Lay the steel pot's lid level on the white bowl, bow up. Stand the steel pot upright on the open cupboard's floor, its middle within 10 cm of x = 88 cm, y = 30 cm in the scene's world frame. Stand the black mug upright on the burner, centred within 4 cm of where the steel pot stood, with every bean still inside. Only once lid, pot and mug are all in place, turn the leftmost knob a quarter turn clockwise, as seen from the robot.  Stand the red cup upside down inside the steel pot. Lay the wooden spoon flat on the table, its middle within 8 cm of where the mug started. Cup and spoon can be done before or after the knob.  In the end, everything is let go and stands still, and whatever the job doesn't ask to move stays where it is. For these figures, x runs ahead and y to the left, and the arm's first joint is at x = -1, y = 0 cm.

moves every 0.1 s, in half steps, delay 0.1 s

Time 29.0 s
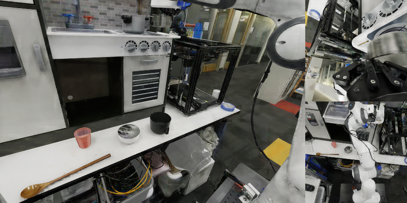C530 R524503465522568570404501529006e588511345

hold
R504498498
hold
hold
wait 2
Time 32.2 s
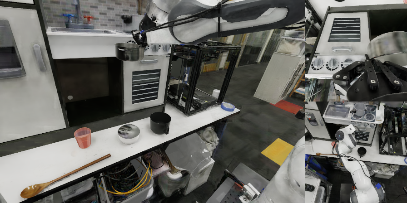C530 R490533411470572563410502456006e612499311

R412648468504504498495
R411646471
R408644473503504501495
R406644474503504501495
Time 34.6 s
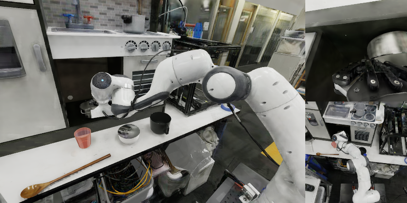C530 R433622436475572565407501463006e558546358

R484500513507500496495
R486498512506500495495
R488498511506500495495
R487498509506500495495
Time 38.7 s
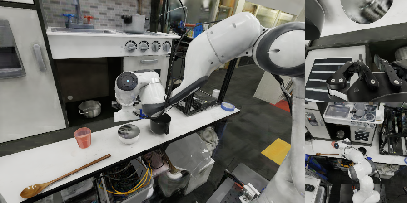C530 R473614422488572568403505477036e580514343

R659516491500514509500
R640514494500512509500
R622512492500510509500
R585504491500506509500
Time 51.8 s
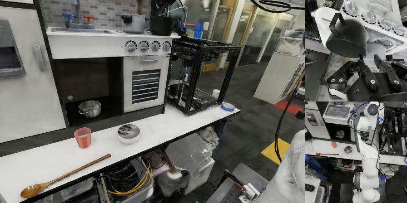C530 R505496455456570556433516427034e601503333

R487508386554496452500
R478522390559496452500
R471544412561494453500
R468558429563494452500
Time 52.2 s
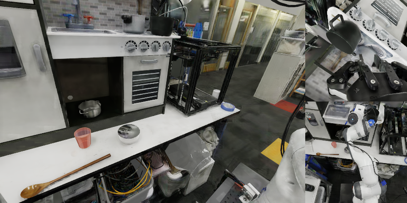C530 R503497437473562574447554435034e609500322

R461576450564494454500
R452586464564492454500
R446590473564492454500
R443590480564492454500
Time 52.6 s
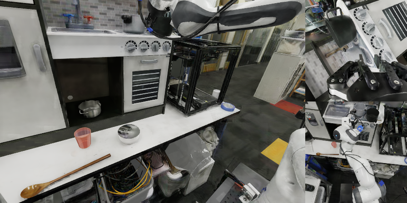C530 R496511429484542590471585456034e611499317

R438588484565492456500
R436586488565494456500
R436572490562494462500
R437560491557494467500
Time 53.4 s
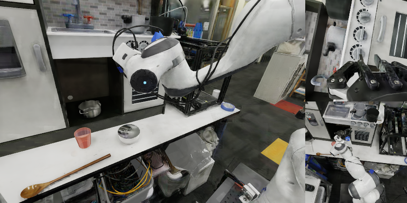C530 R482541423485499599519598503034e599501321

R483462502512500510500
R486460503510500511500
R485462501508500512500
R485462501508500512500
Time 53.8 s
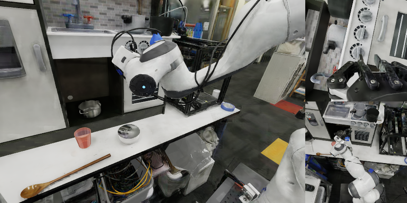C530 R482541423485497599520598506034e598502322

R485468501505500511500
R487476505505500509500
R490488507
R493498508
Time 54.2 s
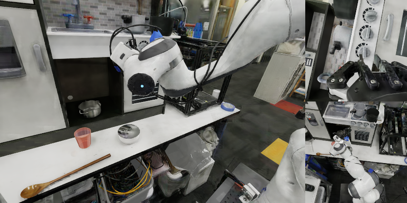C530 R481537422485493599516598509034e598502321

R495506507
R496506506
R499504503
hold
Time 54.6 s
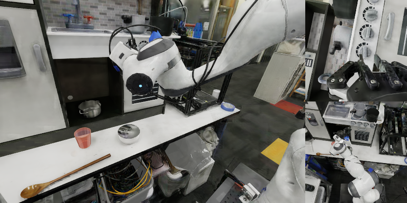C530 R480537423485493599515598509034e597502322

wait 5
R502498508
R499496516501500497500
R495494538502500495500
R488496556502498495500
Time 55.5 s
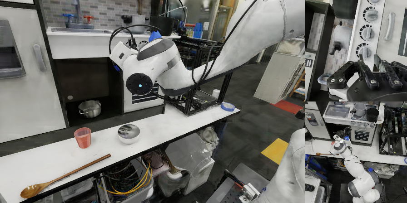C530 R480536424485492599515598510034e596502323

R484500562501498493500
R480504562499498494500
R481504548499498494500
R480504532499498494500
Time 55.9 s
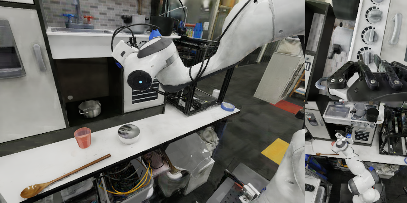C530 R480535432486490599515598512034e595503325

R482504518497496495500
R485504510497496495500
R488504506497496495466
R490504507497496495466
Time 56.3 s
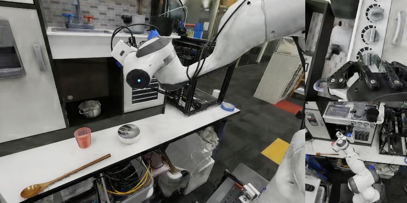C530 R479535435486490599515598512032e593504327

R492504506497498495469
R492504506497498495480
R493500504499498494490
R493500504498498496490
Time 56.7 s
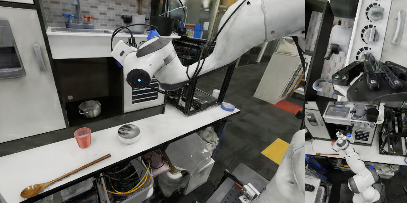C530 R479536435485491599516598512010e593504327

R493500504495498503490
R493500504490498512490
R493502504480498531490
R493502504470498547490
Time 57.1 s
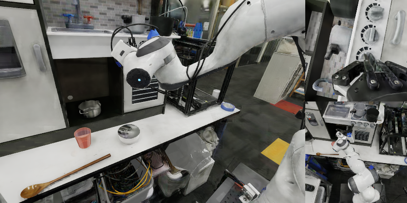C530 R479536435486492599514598510010e593504327

R493502504462498562490
R493502504458498568490
R493502504457498574490
R493502504456498576490
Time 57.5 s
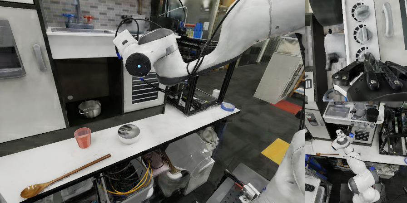C530 R479536435486505599486599493010e595503326

R493500504456498576490
R493500504456498576490
R493500504457498575490
R493500504457500575490
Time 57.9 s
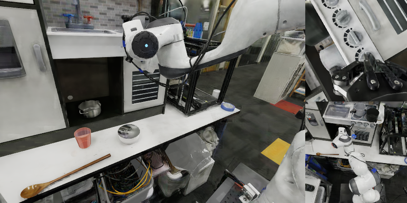C530 R478537435482519596456586475010e597502326

R493498504458500577490
R493498504458500577490
R493498504459500574490
R493496504458500573490
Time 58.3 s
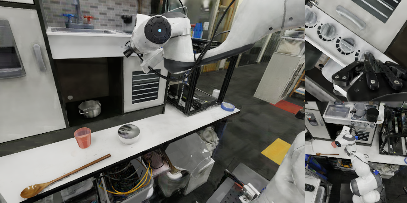C530 R478538435471532590426553458010e600502325

R493496504466500557490
R493496504475500544490
R496496504485500528490
R496496504491500518490
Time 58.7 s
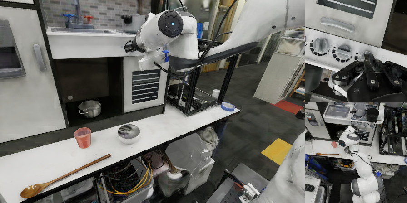C530 R478538435462536585416525452010e602501325

R496496504495500512490
R496496504495500507490
R496496504496500506490
R496496504496500506490
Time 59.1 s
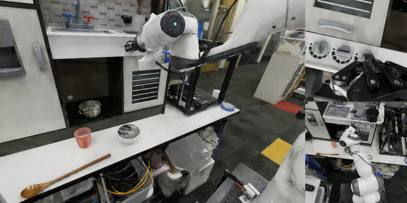C530 R478538435460536584415520451010e603501325

R496496504496500506490
R496496504496500506490
R499498503496500506524
R500500500496500506524
R500500500497500504524
R502502499497502504514
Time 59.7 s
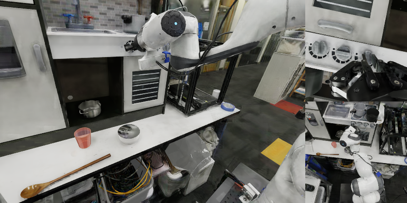C530 R477537435460536584415520451025e603501325

R506498486
R511494477
R519486450498500501500
R530480426501498497500
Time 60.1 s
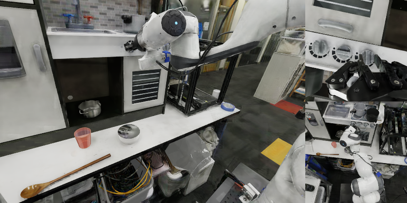C530 R477536434459536584415519451035e603501324

R525504411507494483540
R521530409513488469540
R506568419522484451540
R493592429530480440540
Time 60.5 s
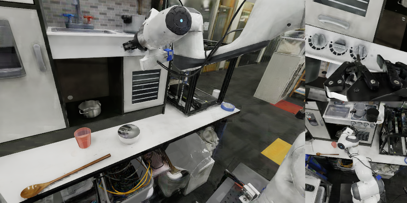C530 R477535424457534583420528447052e606500320

R483606439534476434531
R474608444535474433521
R469608448536474430512
R466606450539472431500
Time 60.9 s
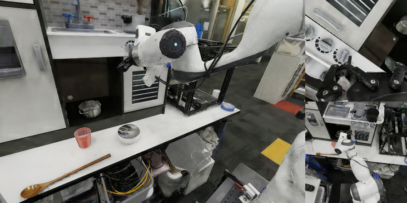C530 R473547416456534583439556444085e605500320

R463604449539472431500
R463602449539472431500
R463602449539472431500
R461600450539472431500
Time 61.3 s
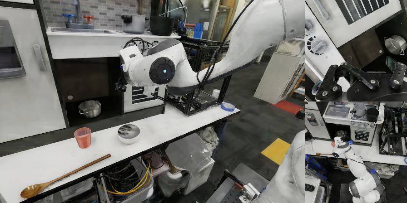C530 R466564409454533582477585452088e598502323

R461600450539472431500
R461600450539472431500
R459598449540470433500
R455596451540470433500
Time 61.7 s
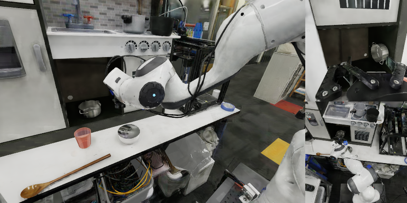C530 R459579401453534581515594469088e591504326

R451596453540470433500
R450594454540470433500
R445594454540470433500
R445594454540468433500
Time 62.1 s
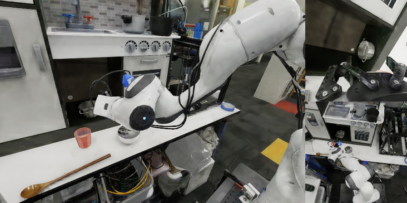C530 R453594394451536580550586493088e583508329

R444596452541468434500
R444596452541468434500
R444596452541470434500
R443596453541470434500
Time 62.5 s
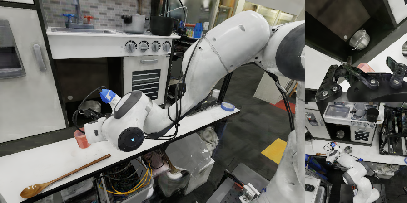C530 R447606387450537578573566516088e574514332

R443596453541470434500
R443596455540470433500
R448588459538472438500
R452580464535476444500
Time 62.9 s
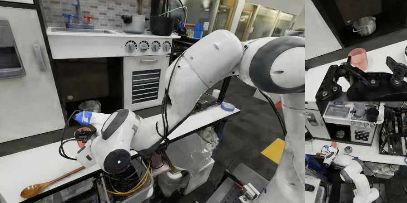C530 R438623379450539577586528542088e563523333

R464560473526482458500
R473542482520488469500
R485522492513494482500
R492508497508500489500
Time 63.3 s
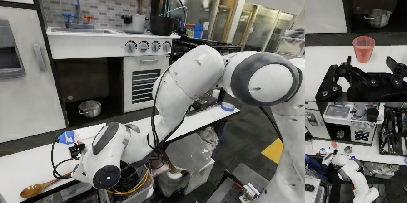C530 R433632375449540576584504554088e556530333

R498500496504502496500
R501498497
R504498496
R504500496
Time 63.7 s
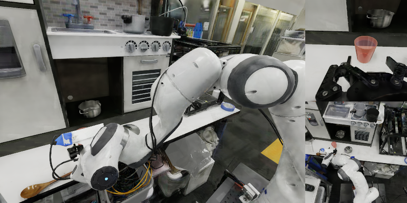C530 R432633375449540576584501555088e555531333

R504500496
R504500496
hold
hold
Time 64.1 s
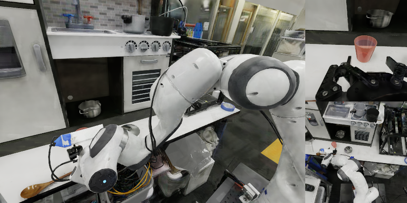C530 R432633374451540577584500554088e555531331

hold
hold
hold
hold
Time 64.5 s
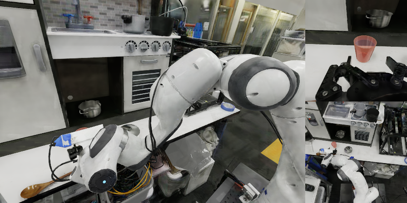C530 R432633375451540578585500553088e554532331

hold
R495504507
R489506514
R475518535
R462530553
R452542565
R445548568
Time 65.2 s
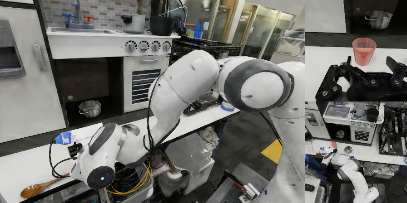C530 R430634379452539579585500552088e553534333

R446546561
R448540553498494501500
R455532539498494501500
R460524527498494501500
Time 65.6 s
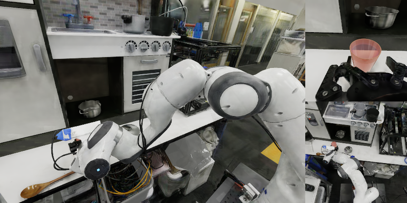C530 R426638388453540579586499551088e550541336

R470516515498494501500
R477510507499494503500
R481508503499494503460
R485506501498494501460
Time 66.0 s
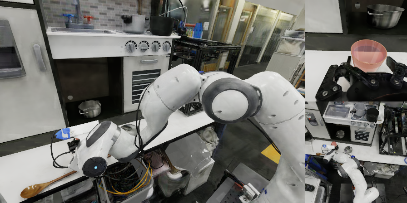C530 R423641391453540579586499551088e548545338

R487506500498494501460
R489506501498494501460
R492506502500494500460
R495506503500496500460
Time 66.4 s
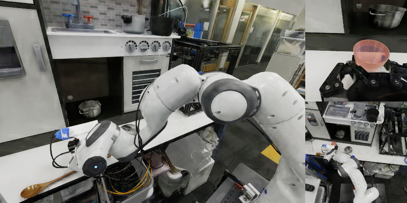C530 R422641391452540578585500553069e548545338

R500496500498498501460
R506486499
R516468496493504499490
R527452495486508498490
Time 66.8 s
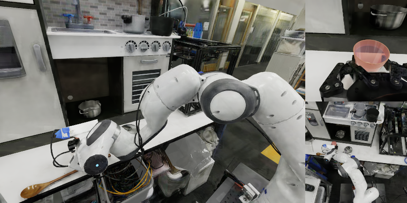C530 R421641392451540577584500554069e548545339

R538456494464518496490
R548466493445526492490
R556480492432532490490
R558490491425534489490
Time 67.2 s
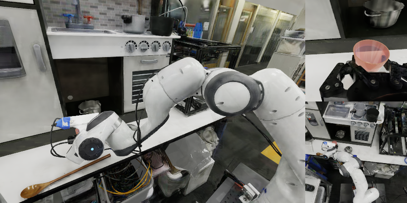C530 R424638392458555573589508545069e551542342

R557498489423536490490
R553504485422536488490
R549508482420536489490
R548512480421536486490
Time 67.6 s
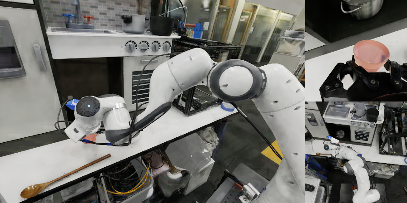C530 R431637394473581551596519521069e557540350

R544516476419534485490
R540522473419534485490
R536524469417534486490
R534522465415534487490
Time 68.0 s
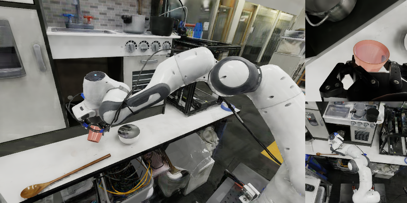C530 R438638395484597519598517494069e561542359

R528522461422528488490
R522520460427524490490
R512522458445516492490
R504524455458508492490
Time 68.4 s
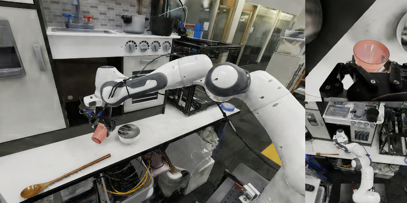C530 R443641396488599489596509473069e563550367

R501524453474502493490
R497522450483498493490
R497516450488494495490
R498508452491494496490
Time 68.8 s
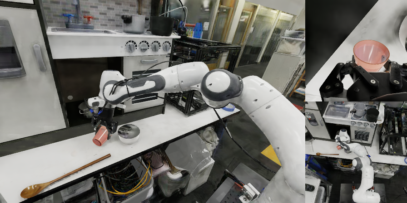C530 R444647396488596476594504466069e562557370

R500502455493494495490
R502502454493494495490
R500502455493494495490
R500502455493494495490
R500502455493494495490
R502502454493492495490
R502502461493492495490
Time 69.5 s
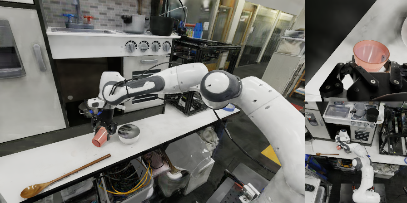C530 R443647394488596475594503466069e561558370

R504502473496494496490
R505502488
R504502500
R504502504
